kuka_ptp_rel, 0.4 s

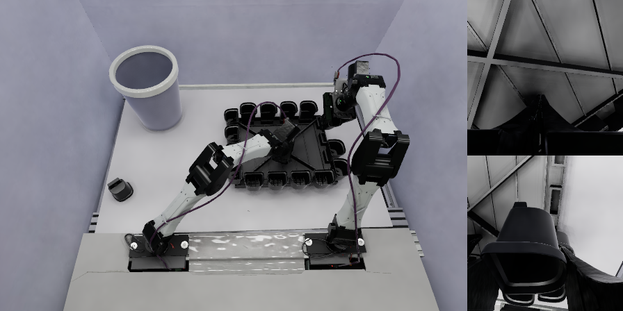R joints -8 114 108 -64 -11 -9, 426 -337 165, 35 13 -93, 7 -99 -11, 59. L joints -54 144 118 -31 1 -33, 333 -178 20, 31 -46 -84, -41 -86 31, 0. Camera -169 45 960, 49 0 -87, -2 -100 -1

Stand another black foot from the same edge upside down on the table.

R: PTP_REL {A1 5.01, A2 -20.16, A3 -28.94, A4 26.18, A5 -15.65, A6 2.14}
R: GRIP(18.0)
L: PTP_REL {A1 5.00, A2 -20.39, A3 -27.16, A4 18.05, A5 10.05, A6 -10.45}
L: GRIP(51.0)
